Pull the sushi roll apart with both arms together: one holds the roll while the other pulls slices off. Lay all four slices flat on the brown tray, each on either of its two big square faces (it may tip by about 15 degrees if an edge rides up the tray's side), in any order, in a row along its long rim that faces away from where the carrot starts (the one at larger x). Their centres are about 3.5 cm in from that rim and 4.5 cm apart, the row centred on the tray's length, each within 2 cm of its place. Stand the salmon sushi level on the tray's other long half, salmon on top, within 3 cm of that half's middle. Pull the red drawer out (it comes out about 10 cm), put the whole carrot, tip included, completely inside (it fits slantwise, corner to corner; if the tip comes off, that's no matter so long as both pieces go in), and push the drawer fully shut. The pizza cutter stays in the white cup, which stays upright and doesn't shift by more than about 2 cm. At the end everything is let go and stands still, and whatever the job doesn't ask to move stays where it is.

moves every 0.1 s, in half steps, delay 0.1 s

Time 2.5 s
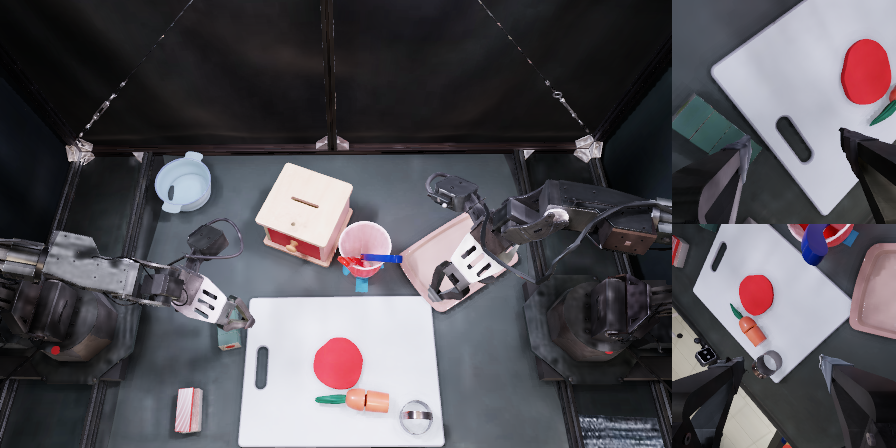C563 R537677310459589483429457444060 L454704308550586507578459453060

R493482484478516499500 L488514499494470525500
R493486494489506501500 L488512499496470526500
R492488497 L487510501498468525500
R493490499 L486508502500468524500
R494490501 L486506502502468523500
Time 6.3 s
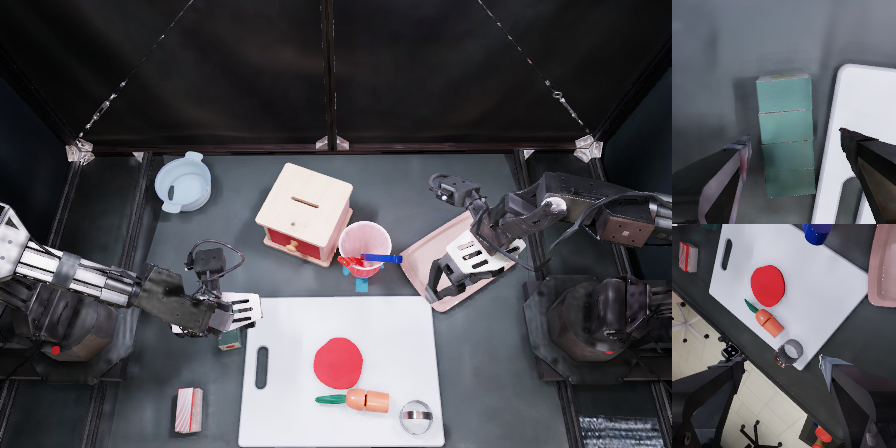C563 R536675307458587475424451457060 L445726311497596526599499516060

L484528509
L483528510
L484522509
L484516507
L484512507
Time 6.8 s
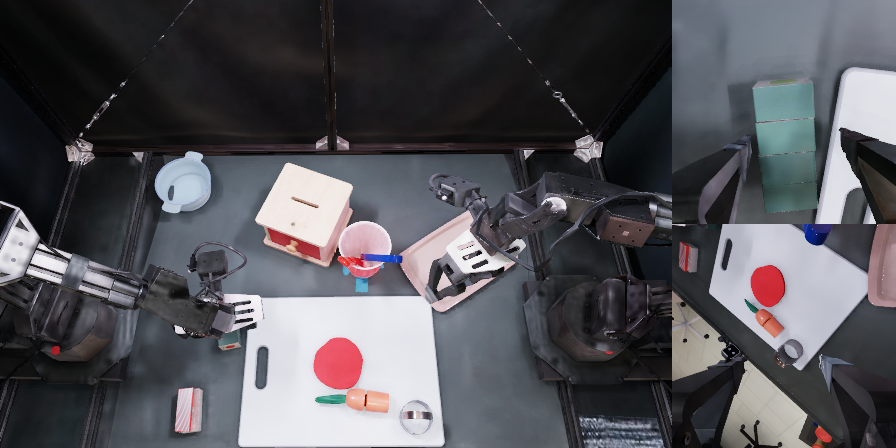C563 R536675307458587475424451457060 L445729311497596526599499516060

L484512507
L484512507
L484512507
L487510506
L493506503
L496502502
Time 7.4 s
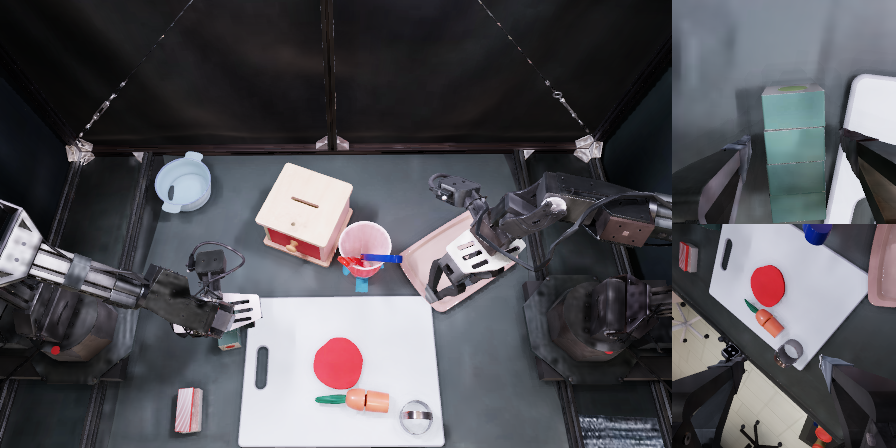C563 R536675307458587475424451457060 L444730312494596526599501517060

hold
hold
L497500499500500500460
L500500500500500500460
L502500499499500498460
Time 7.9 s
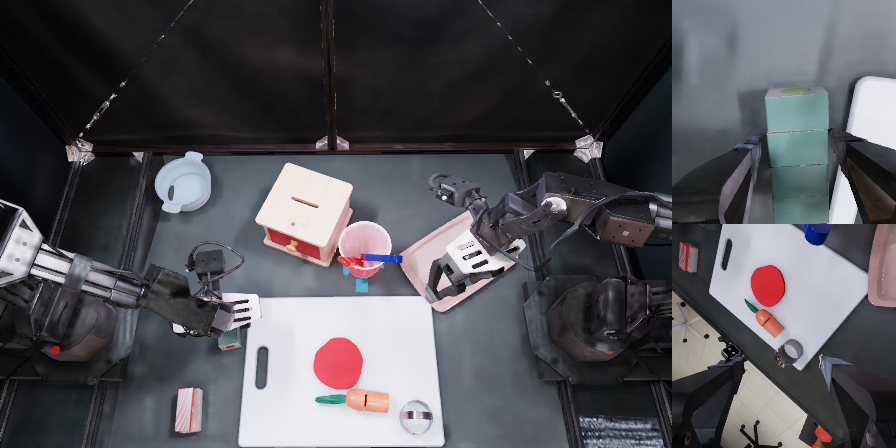C563 R536675307458587475424451457060 L443730312494596526599502517041

L500500500500500500465
L500500500500500500465
L500500500500500500465
L502470499
L502440499
L508416498
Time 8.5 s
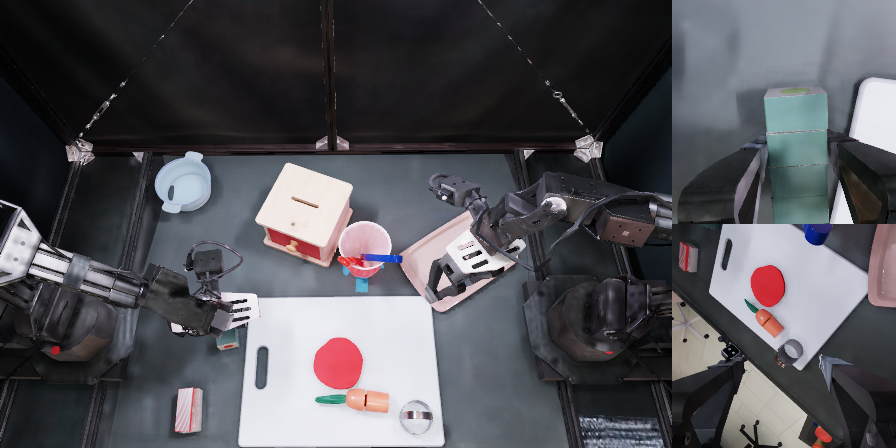C563 R536675307458587475424451457060 L442729313492596527598503518036

L513430499
L533438496507510492490
L556436492514518487490
L557442489515520489490
L570456485518526487490
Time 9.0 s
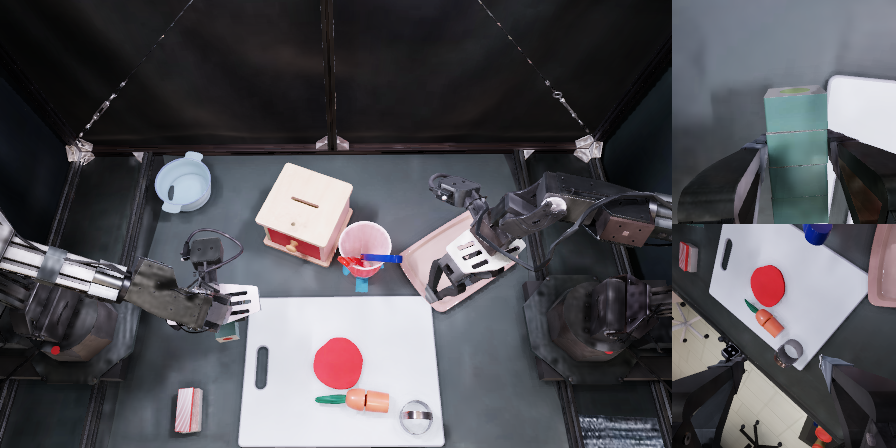C563 R536675307458587475424451457060 L446716313496595531599500513036

L582468487524530485490
L564478486518524487490
L568480485520526486490
L581478485524530485490
L566482485518522487490
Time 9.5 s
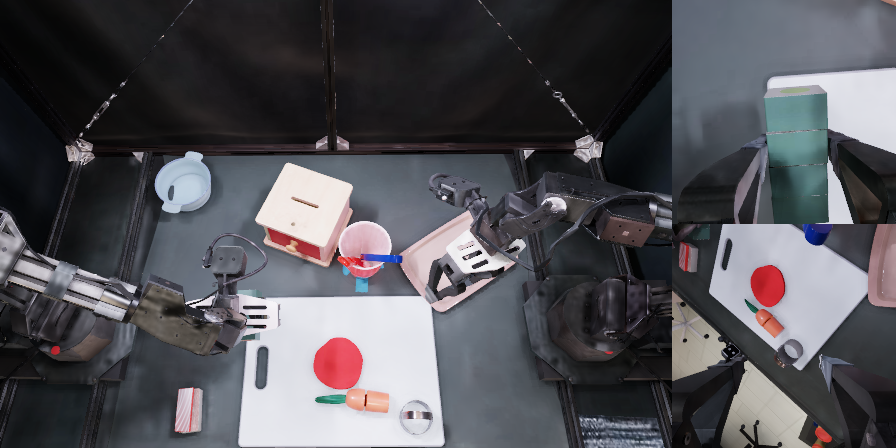C563 R536675307458587475424451457060 L459712312509589545600493495036

L569480482518524487490
L580478483524528485490
L565480484518524487490
L569478482518526487490
L582476482524530485490
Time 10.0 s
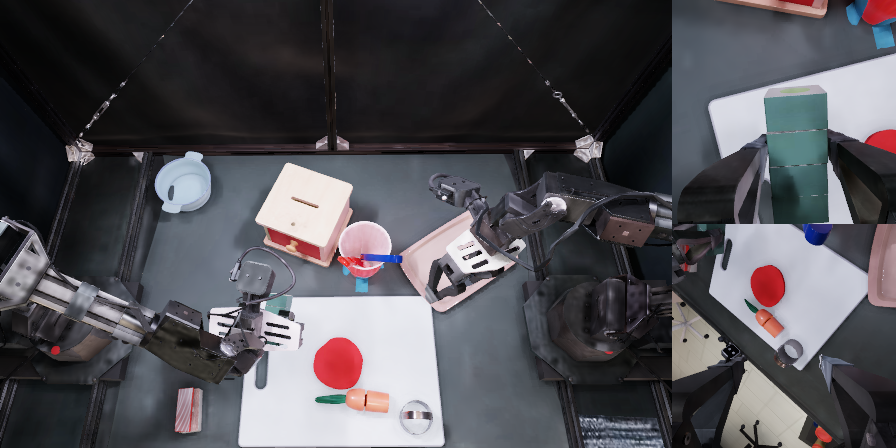C563 R536675307458587475424451457060 L471710310523580555596488476036

L567478483518524487490
L570476479518526485490
L582472478523530483490
L564476482518522487490
L569474477518524487490
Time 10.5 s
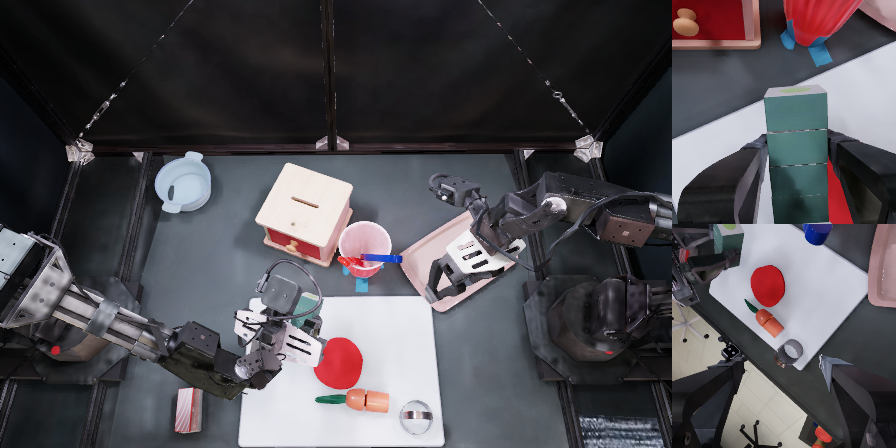C563 R536675307458587475424451457060 L485709308539569561590487458036

L581472476523530483490
L565474479518524485490
L568470476519526485490
L581466476523530483490
L566470476518524485490
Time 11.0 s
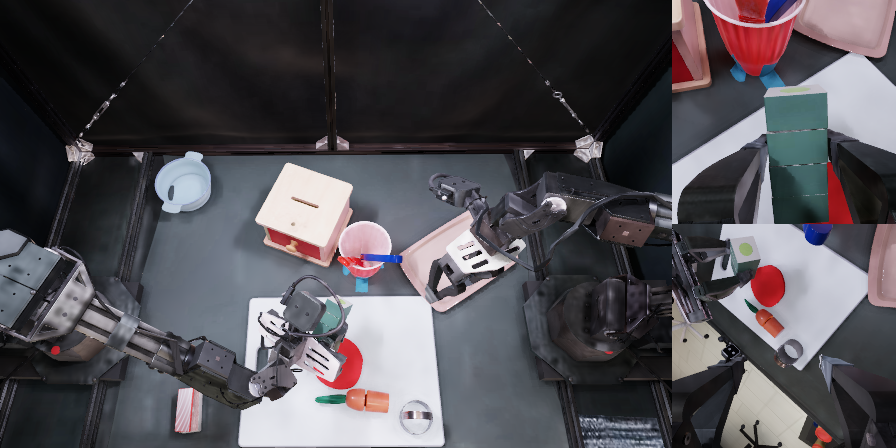C563 R536675307458587475424451457060 L497707307554557562580489441036

L568468476518524485490
L581466474523530483490
L563468480518524487490
L566466481519524485490
L579464481523528483490
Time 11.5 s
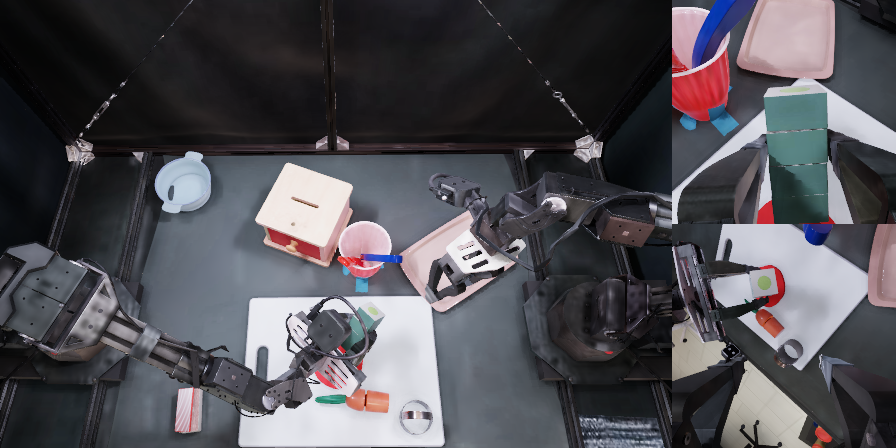C563 R536675307458587475424451457060 L510706303568544558567494426036

L564466486518520485490
L566464490518522485490
L579460486522526481490
L563462489518520485490
R490528492 L536464492508510490490
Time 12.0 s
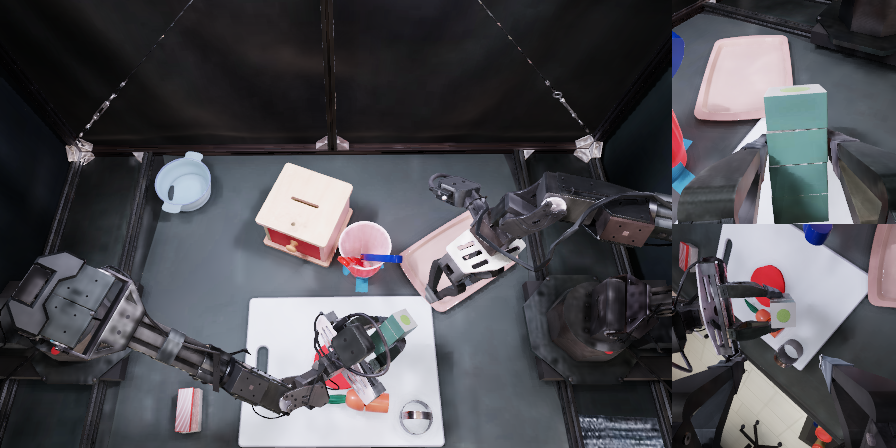C563 R536675307458587475424451457060 L523705300581531550552502415036

R477552484 L517466494502504490490
R473568479 L515468493500502491490
R484554483 L511470495499502494490
R488548488 L511468495499500494490
R490546487 L508472498499500494490
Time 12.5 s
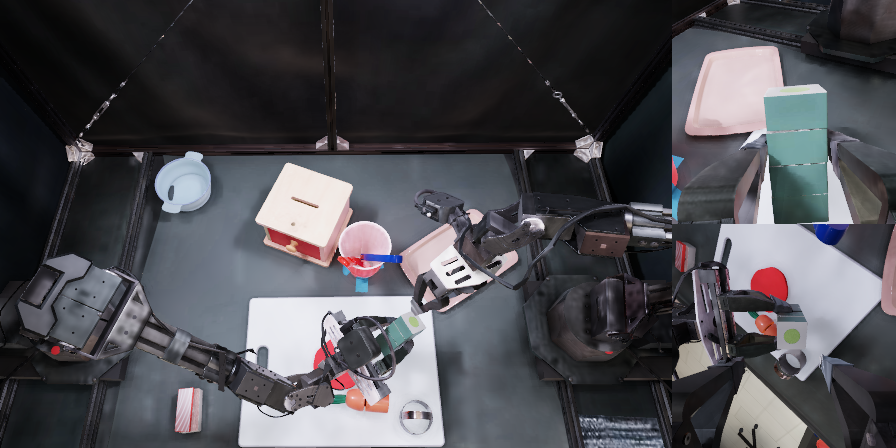C563 R531683305457587476425451456060 L525704300583528548549503413036

R492544486 L505476498
R492538486 L502482499
R494532487 L502484499
R498528490 L502486499
R498526492 L500490500
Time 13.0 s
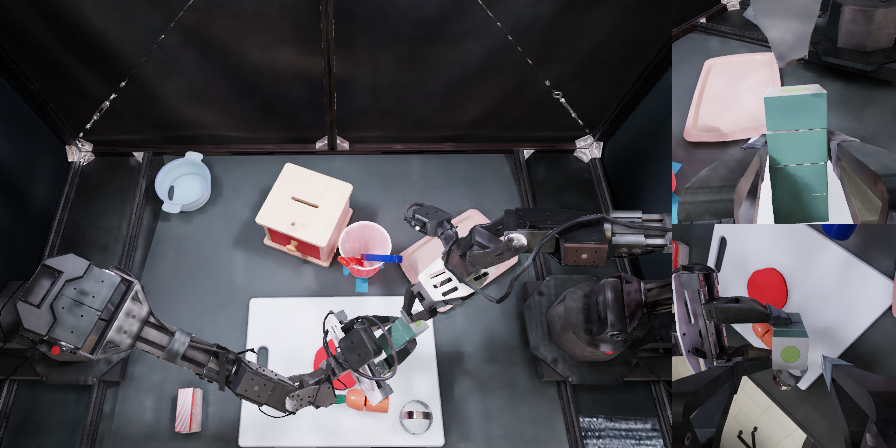C563 R528689303457587476425451456060 L526702300583527548549502413036

R498526492 L500494500
R498524492
R501524493
R504518494
R505514496
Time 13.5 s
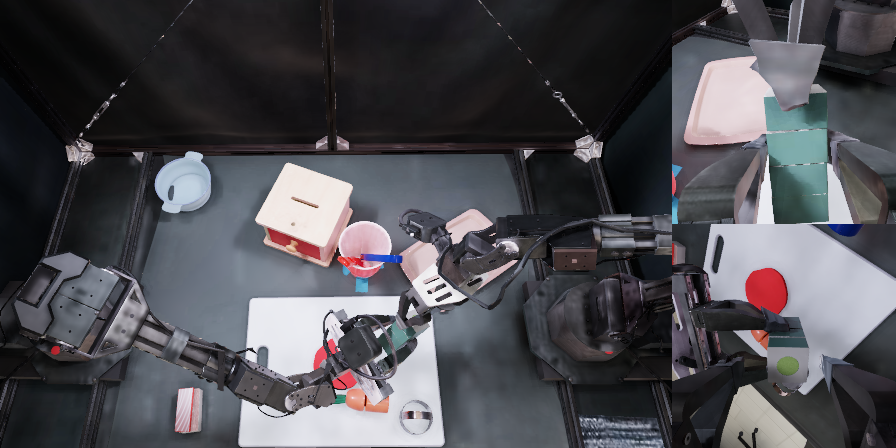C563 R527693303457587476425451457060 L526701300584526548549501413036

R506510495
R506510495
R506510495
R506510495
R505506498
R504504498
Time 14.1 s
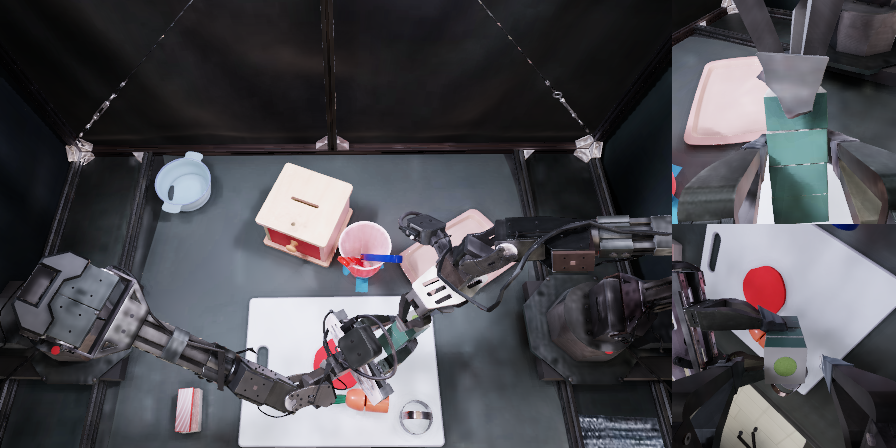C563 R527694302458587475424451456060 L526701300584526548549502413036

hold
hold
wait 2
R497504499
R496510500
R497512497
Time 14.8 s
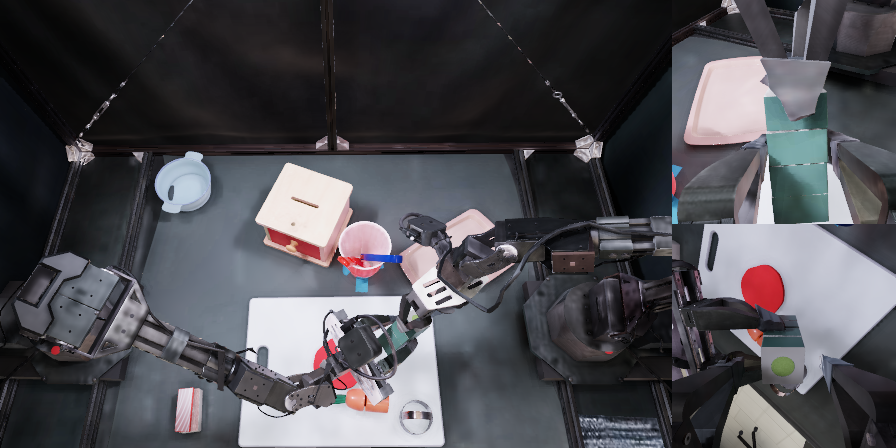C563 R527695302458587475424451457060 L526701300584526548549502413036

R497506499
hold
hold
hold
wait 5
R500500500501500502460
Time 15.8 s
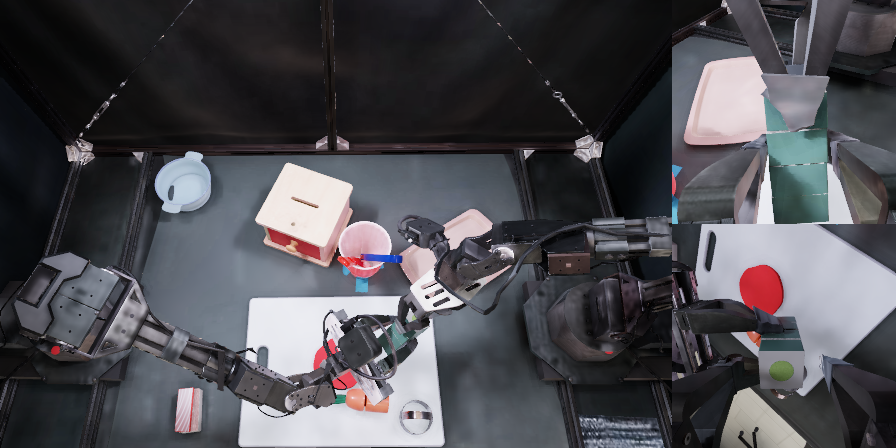C563 R527696302458587475424451457060 L526701300584526548549501413036

R500500500501500502460
R500500500501500502460
R503500501502500499465
R502500499500500500465
R503500501500500500465
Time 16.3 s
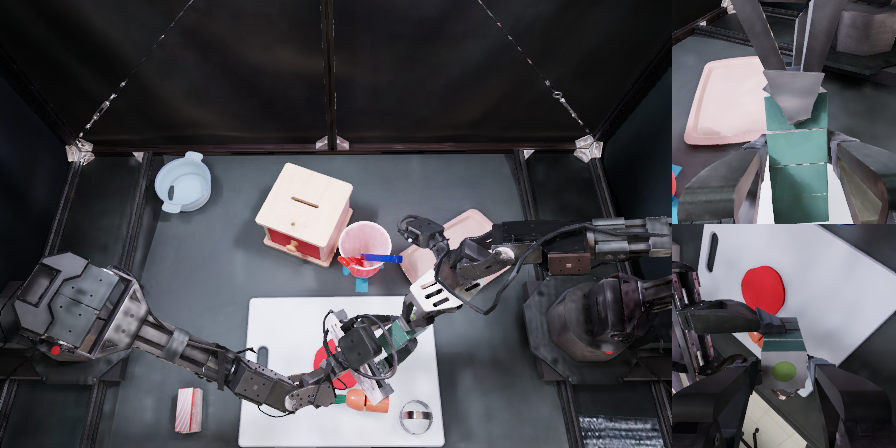C563 R526696302457587476424451457036 L526701300584526548549501413036

R524462513
R546422528502496499490
R551430545507482497490
R538452555513470500490
R531482558513464499490
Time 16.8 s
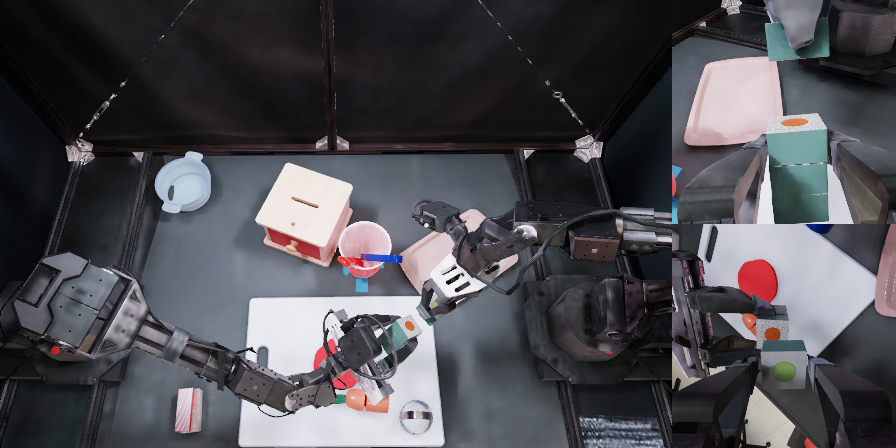C563 R534688306462589475427454449036 L526701300584526548549502413036

R523494555513464499490
R520500554513464499490
R520502553513462499490
R520504554514462498490
R520504554514462496490
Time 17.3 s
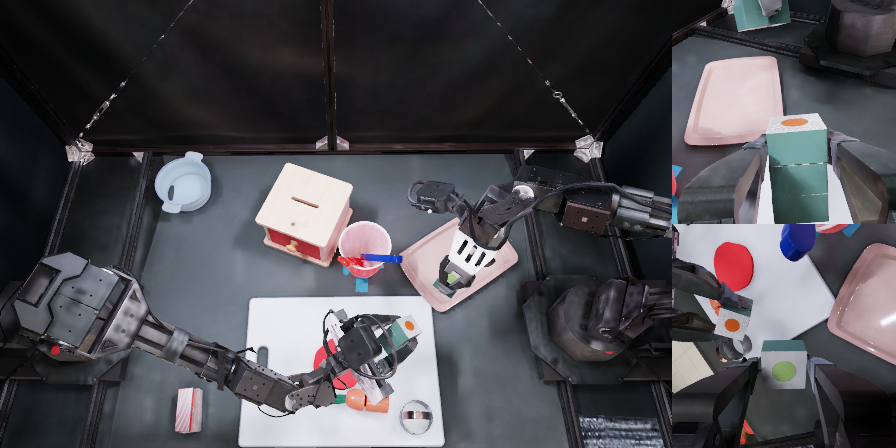C563 R542688317472592474448462424036 L526701300584526548549501413036

R521504556514462496490
R521506556514462496490
R522508558514464498490
R522510558514464498490
R525514559514462498490
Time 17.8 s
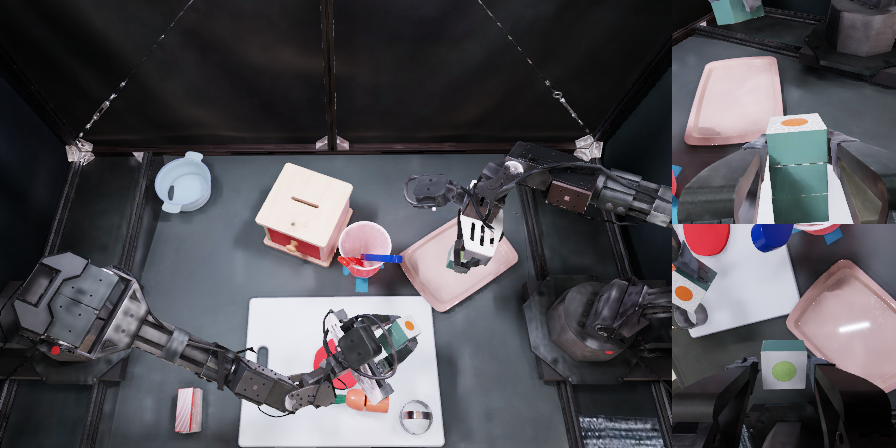C563 R548691328483596477475473407036 L526701300584526548549501413036

R527518560514462498490
R528522562514464498490
R528526562514464498490
R532534560514462496490
R536540560514462496490
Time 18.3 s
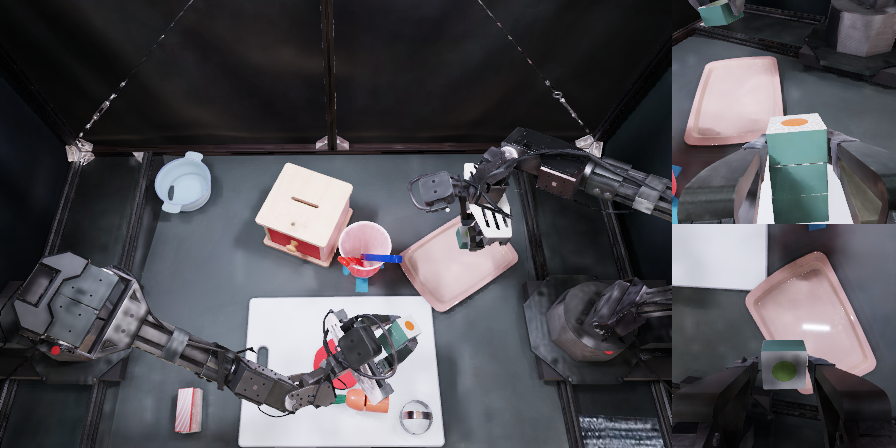C563 R555696340492598484507485401036 L526701300584526548549501413036

R538542560514464496490
R540544559514464496490
R540544559514464496490
R539544557514464496490
R534556550511470495490
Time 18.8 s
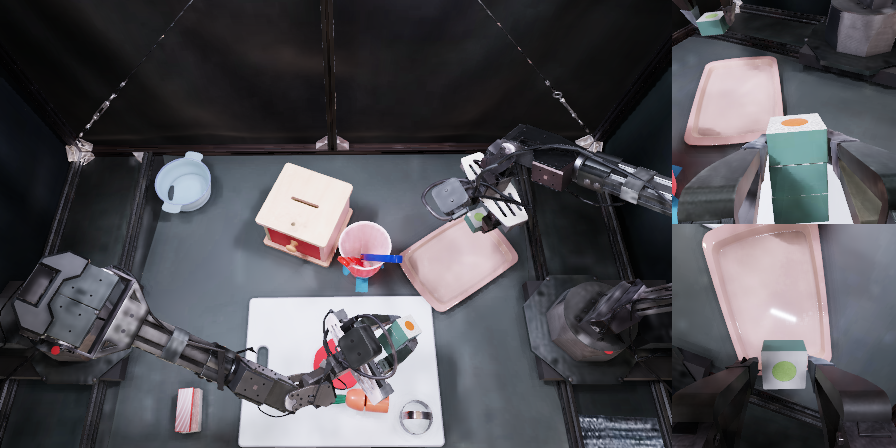C563 R563705353498600494540495408036 L526701300584526548549501413036

R527566540509476496490
R522564529507482497490
R515558518504492498490
R508552507
R505546502
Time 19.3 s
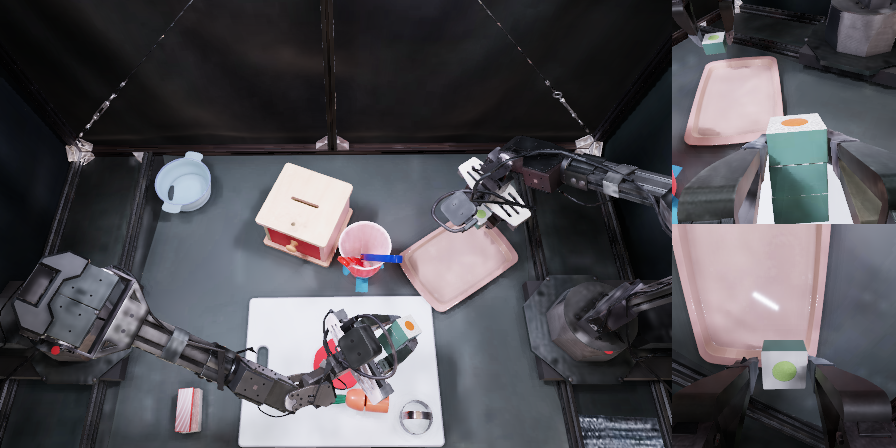C563 R568718360501600501555500416036 L526701300584526548549501413036

R504538500
R504530500
R504524500
R504520500
R506520499
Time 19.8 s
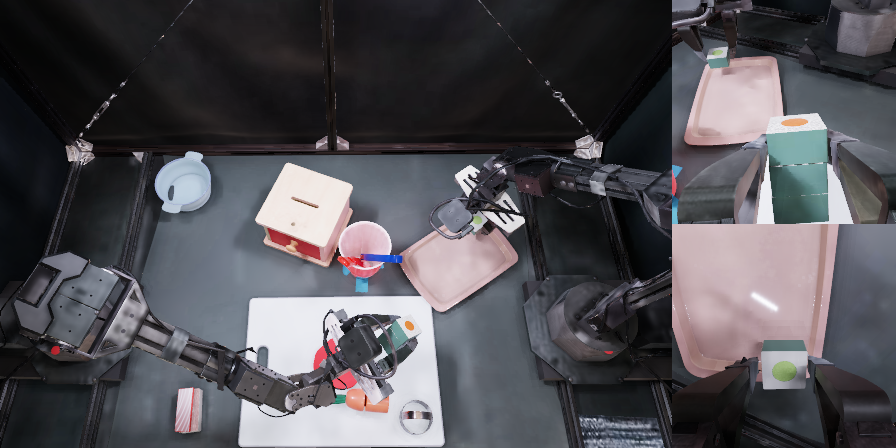C563 R568725361501600501555500416036 L526701300584526548549501413036

R505520498
R505520498
R504516498
R504510500
R504506498
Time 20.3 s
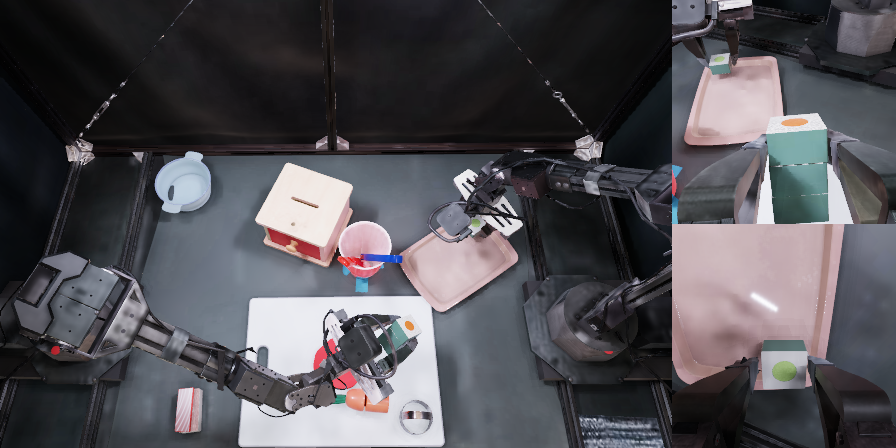C563 R568728361501600501555500416036 L526701300584526548549501413036

R506504499
R505504498
R505504498
hold
hold
hold
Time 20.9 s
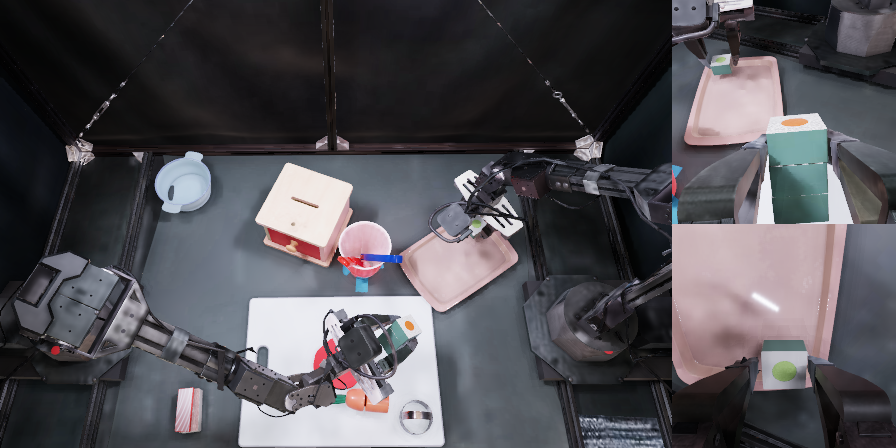C563 R569728361501600500554500416036 L526701300584526548549501413036

hold
hold
R500500500500500500517
R500500500500498500517
R500500500500500500514
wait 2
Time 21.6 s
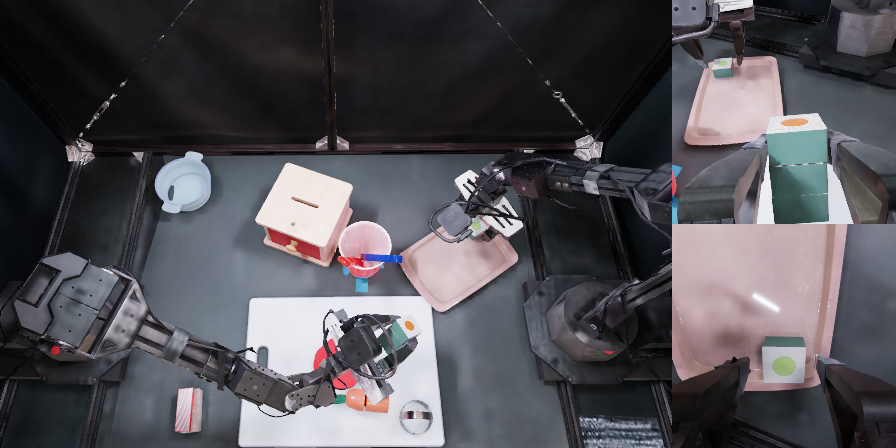C563 R569729360501600500554500416051 L526701300584526548549501413036

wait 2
R500482500
R500462500
R496416502
R492380506
R479386488498516505500
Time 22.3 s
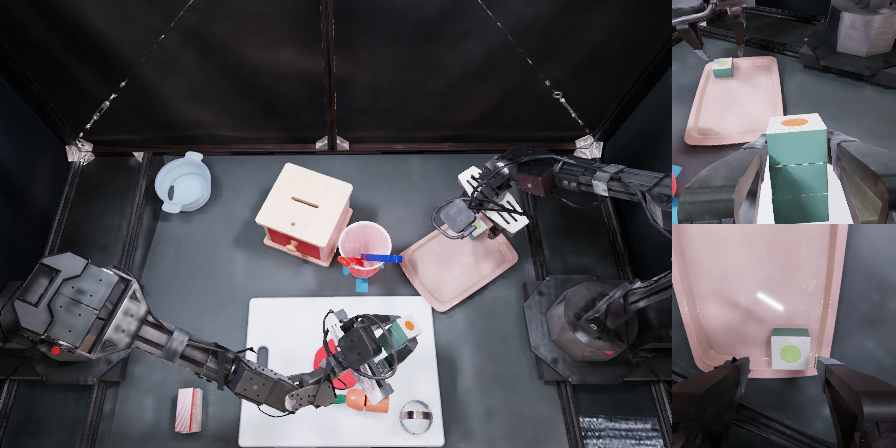C563 R570721359502600499554498416051 L526701300584526548549501413036

R468406468492530506500
R459428457490536507500
R455440450488538508500
R454446448488538508500
R454448448488538508500
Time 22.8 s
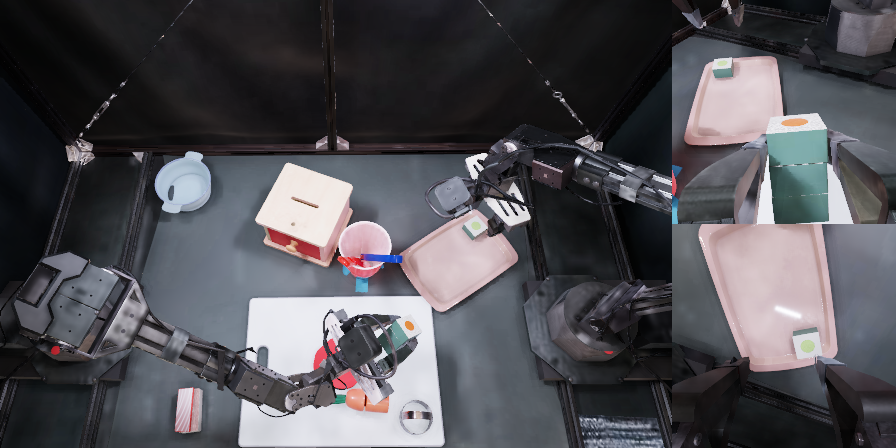C563 R565705351499600490530491405051 L526701300584526548549501413036

R454448448488538508500
R453448449488538508500
R454450448488538508500
R454452446489538509500
R454456446489538509500
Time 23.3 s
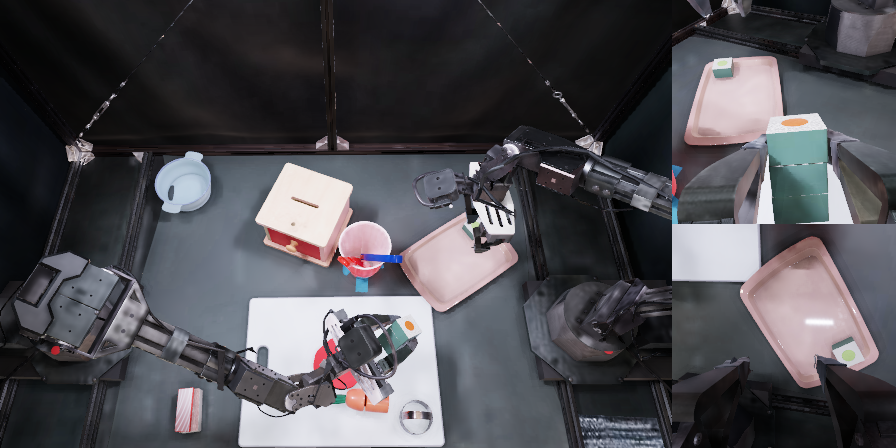C563 R557697339493598481497481402051 L526701300584526548549501413036

R454460446489538509500
R454466446487538510500
R454470446487538510500
R454474446489538509500
R456480443488538508500
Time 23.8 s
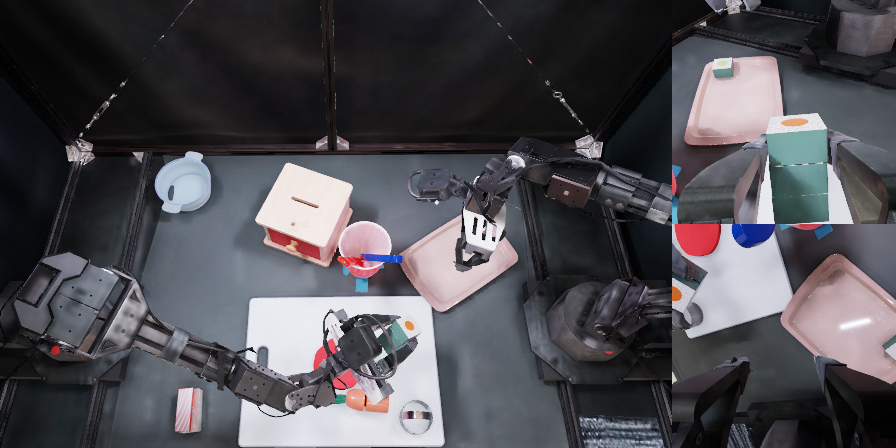C563 R548691328482595476466471411051 L526701300584526548549501413036

R458484442486538508500
R460484441486538508500
R461486443486538508500
R460484441486536508500
R461484443486538508500
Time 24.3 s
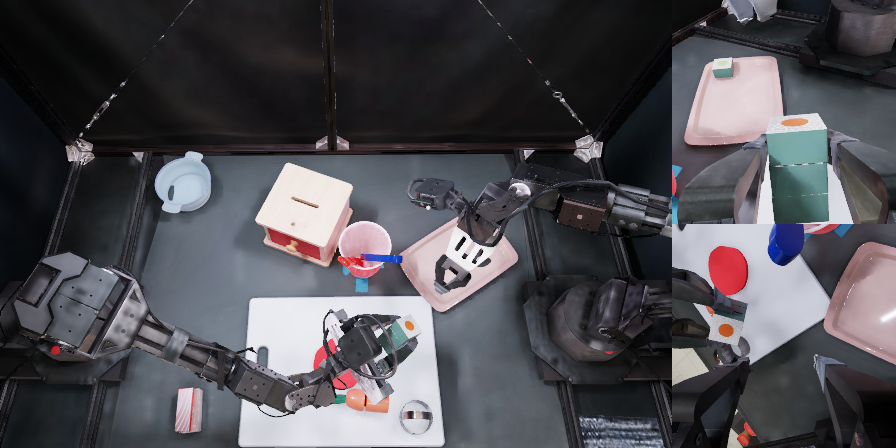C563 R540689316470592474440461430051 L526701300584526548549501413036

R461486443488538508500
R454500442488536508500
R450514444490530507500
R462514460494518507500
R470524474498508505500
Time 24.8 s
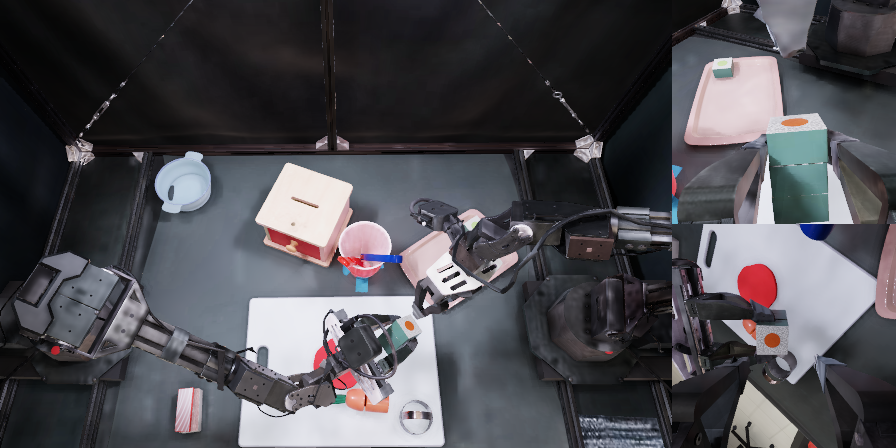C563 R532689305459588475425452455051 L526701300584526548549501413036

R475532485
R477532488
R479526488
R482520489
R486516489
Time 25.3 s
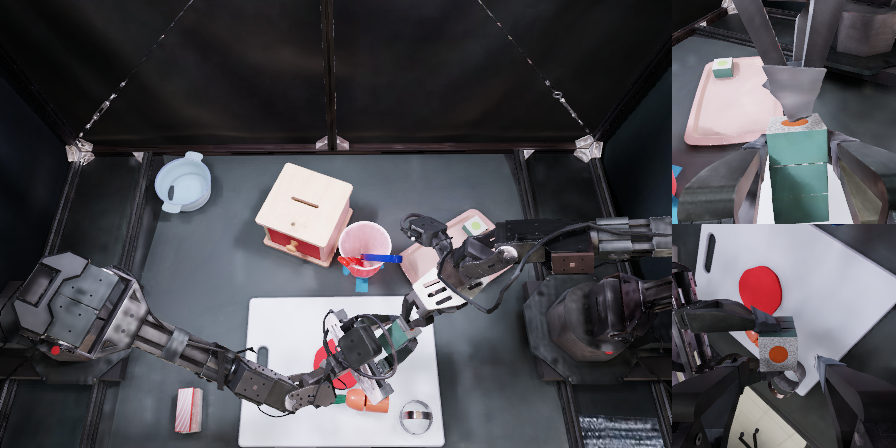C563 R527696302458587476424451458051 L526701300584526548549501413036

R487514491
R487512491
R487512491
R487510491
R490506493
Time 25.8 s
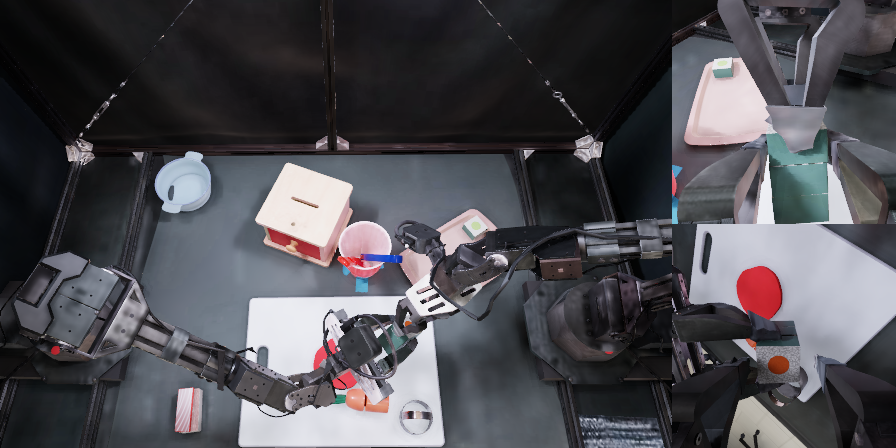C563 R525700301458587476423451458051 L526701300584526548549501413036

R493502494
R495500494
R496498495
R496498495
R496496495
R496496495
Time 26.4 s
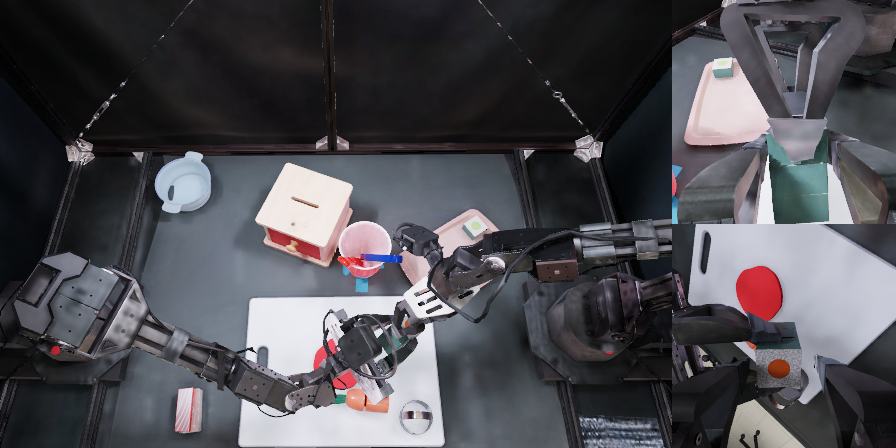C563 R525701300458587476423451458051 L526701300584526548549501413036

R497498497
R497498499
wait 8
R498496501
hold
hold
hold
hold
R500500500500500500460
R500500500499500498460
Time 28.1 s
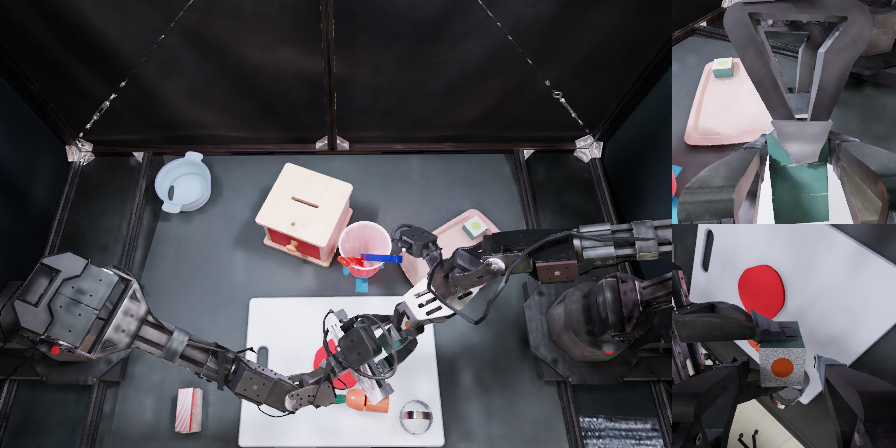C563 R524700300457587476424451457044 L526701300584526548549501413036

R500500500500500500463
R501502502500500500465
R500500500500500500465
R500502500500500500465
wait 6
R505494502 L502498499500500500514
R508488503 L500500500500500500511
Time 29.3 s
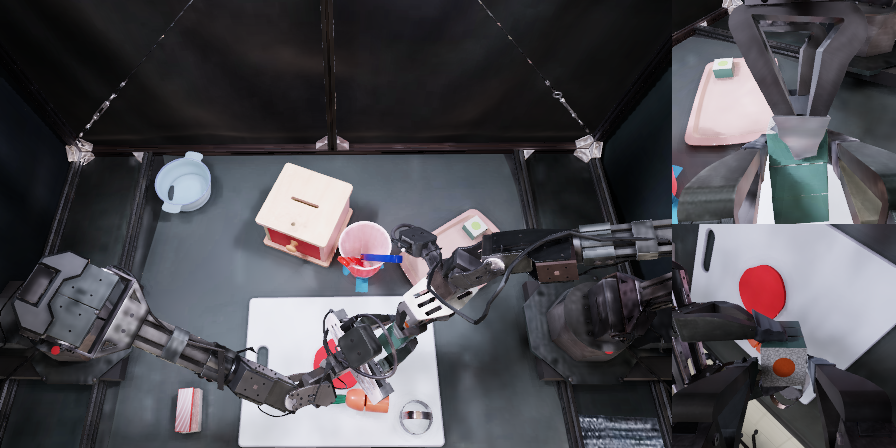C563 R524700300457587476424451457036 L526701300584526548550501413037

R511482504 L500502500500500500508
R508480507
R506478508
R506478508
R502478505
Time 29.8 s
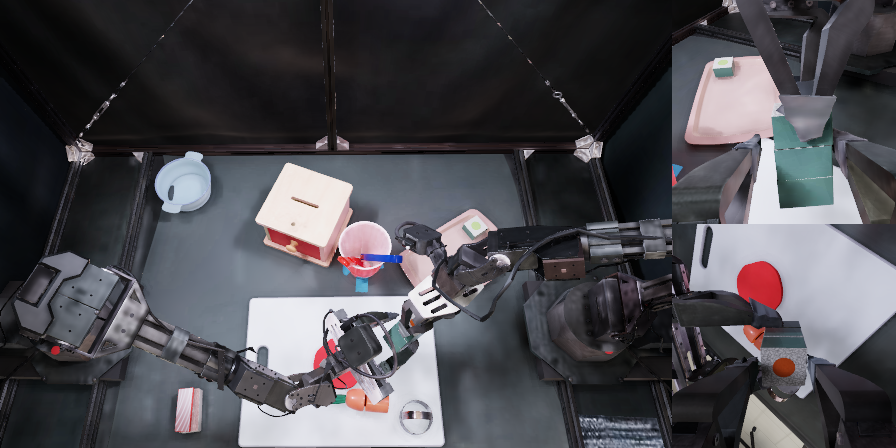C563 R527698300458587475424452456036 L526701300584526548550501413046

R500482504
R497486503
R497488503
R497490503
R495490504
R495490504
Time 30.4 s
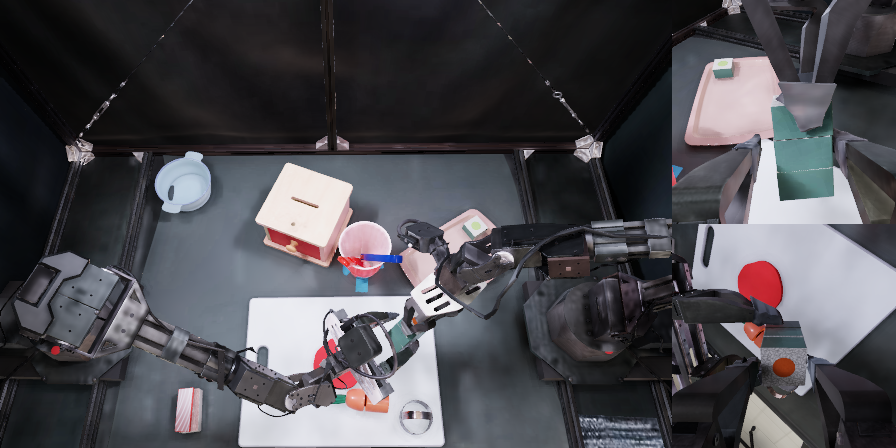C563 R527697300458587475425451456036 L526701300584526548550501413046

R497492503
R499494503
hold
hold
hold
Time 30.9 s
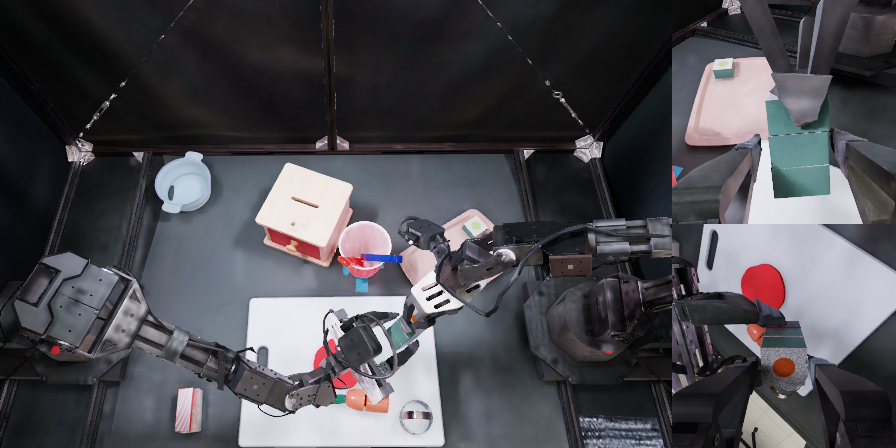C563 R527696301457587475424451457036 L526700300584526548550502413046

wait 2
L499500498500500500460
L500498500500500500460
L499500498500500500464
L500498500500500500464
L499500498500500500464
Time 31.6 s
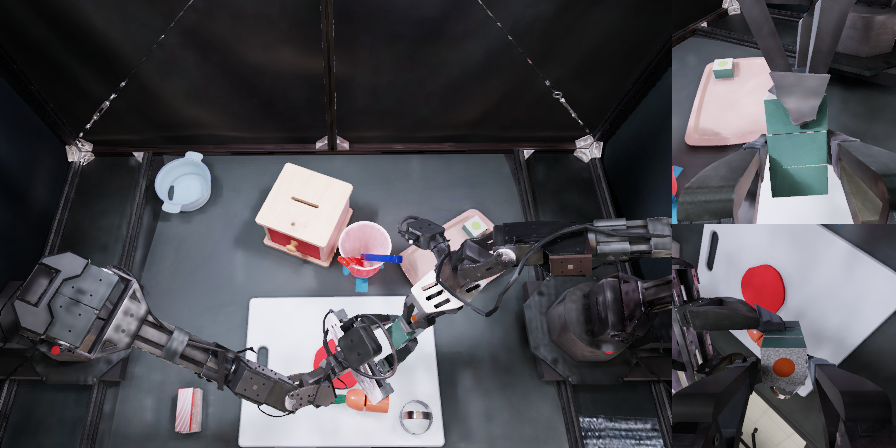C563 R527696301457587476425451457036 L526700300584526548550502413037

R514476507
R527450516502498499490
R537432523
R525452517
R526476528505484498490
R530490537511468495490
